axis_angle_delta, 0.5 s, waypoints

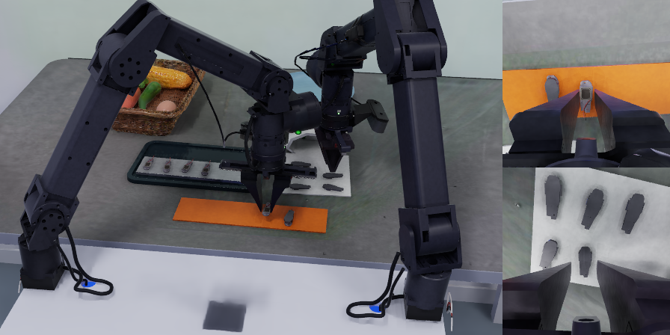R 369 -148 35, -1 1 -100, 97 23 -1, 26. L 211 -37 32, -3 0 -100, 8 100 0, 13. Camera -820 -138 761, 84 11 -53, 12 -99 0

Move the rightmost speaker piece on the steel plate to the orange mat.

right position: 0.0 0.0 -0.1; rotation: -0.13 0.28 -0.95 0.5; gripper: 2.7
left position: 0.1 0.0 -1.6; rotation: 0.53 -0.85 -0.02 0.7; gripper: 2.7
